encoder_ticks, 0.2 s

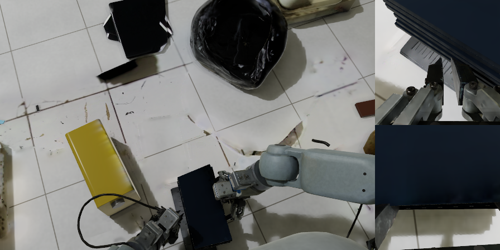R joints -34 36 -48 92 11 -17 -33, 301 -134 84, 3 46 -89, 100 -4 1, 101. L joints 67 -56 21 -95 -11 21 8, 302 -19 85, 38 -58 -72, -84 -54 -2, 11. Camera 102 23 1195, 39 -12 -91, -31 -95 0
1665,2461,1507,3100,2178,1854,1671,101,2805,1410,2283,971,1924,2291,2136,11

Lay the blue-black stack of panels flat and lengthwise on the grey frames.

1641,2495,1516,3123,2166,1840,1689,101,2841,1435,2272,947,1914,2249,2127,12
